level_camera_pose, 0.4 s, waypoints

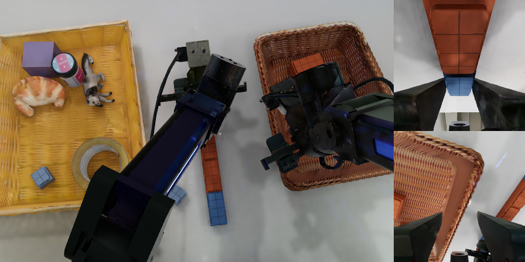R 173 679 157, -6 99 14, -89 1 -45, 47. L 4 784 310, -9 82 57, -99 -2 -14, 31. Camera 802, 0 97 26, 100 0 0
R543670289494599514411501455047 L501696328491582557401498486031

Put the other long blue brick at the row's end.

L501694327491582556401499486000
